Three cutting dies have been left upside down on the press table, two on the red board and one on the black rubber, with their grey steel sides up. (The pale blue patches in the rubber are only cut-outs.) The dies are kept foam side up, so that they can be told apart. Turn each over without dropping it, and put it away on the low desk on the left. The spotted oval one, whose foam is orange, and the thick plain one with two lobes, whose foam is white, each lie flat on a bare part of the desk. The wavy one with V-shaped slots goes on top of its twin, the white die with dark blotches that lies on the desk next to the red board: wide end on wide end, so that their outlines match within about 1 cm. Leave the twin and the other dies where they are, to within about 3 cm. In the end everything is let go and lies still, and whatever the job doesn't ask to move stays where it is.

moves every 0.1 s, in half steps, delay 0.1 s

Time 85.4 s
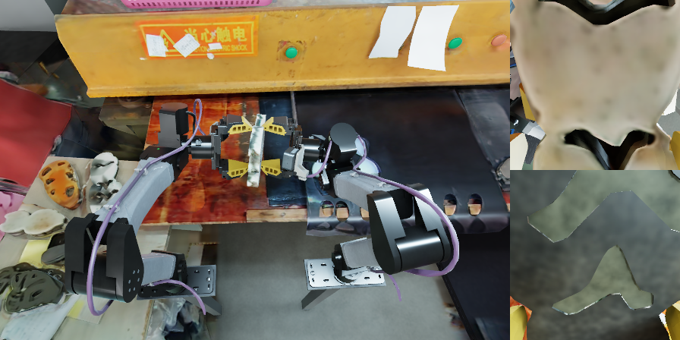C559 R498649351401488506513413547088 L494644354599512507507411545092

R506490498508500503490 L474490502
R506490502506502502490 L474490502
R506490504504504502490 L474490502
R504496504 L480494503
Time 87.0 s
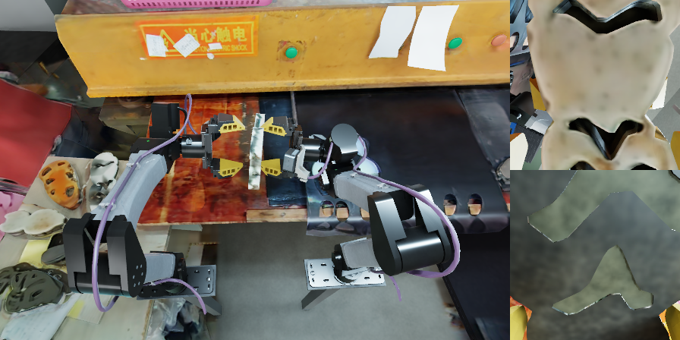C559 R498648350401487505514411544088 L489643354599512507507411545092

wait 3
L506500504
L512500507500498500500
L522502507
L526504508
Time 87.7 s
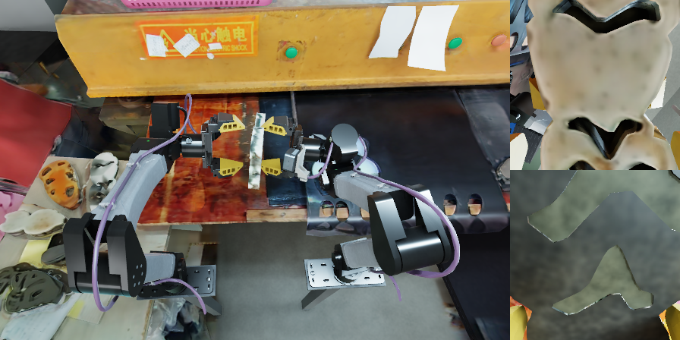C559 R499648350401487505514411544088 L489642355599511508506411545092

L524510506
L520512507500494502500
L517512509500492504500
L522514507500492504500
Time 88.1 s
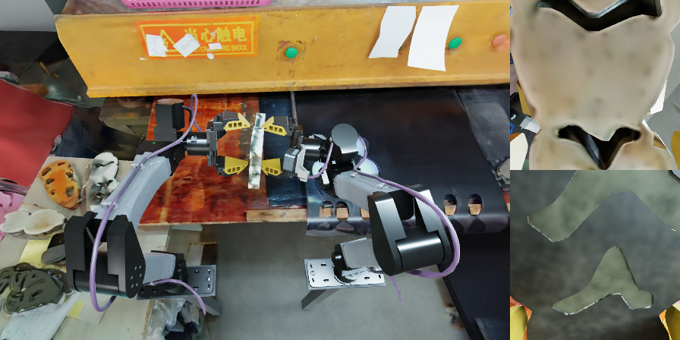C559 R499648350401487505514411544088 L493642355599510506506411546092

L516512507502492504500
L516514507502492502500
L516514507502492502500
L516514505502492502500
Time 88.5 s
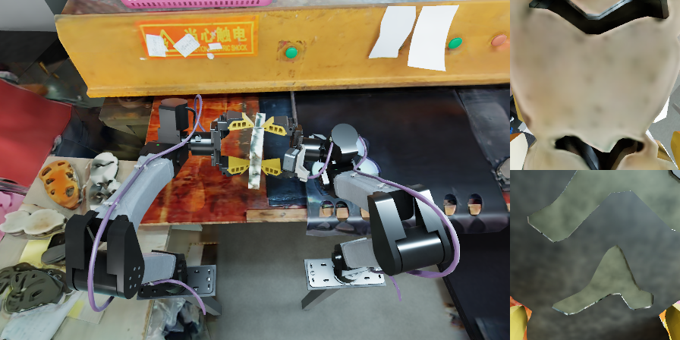C559 R499648350401487505514411544088 L495642355599510506506411546092

L512510507502492502500
L505510508502492502500
L504510506502492504500
L504510506502494502500
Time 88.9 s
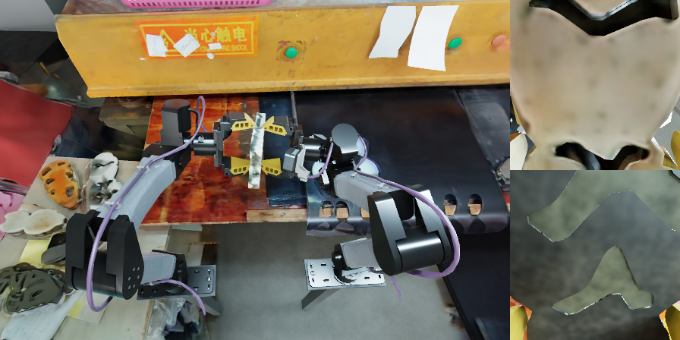C559 R499648350401487505514411544088 L496642355599510506506412546092

L504510506502494502500
L504508504502494502500
L502506502
hold
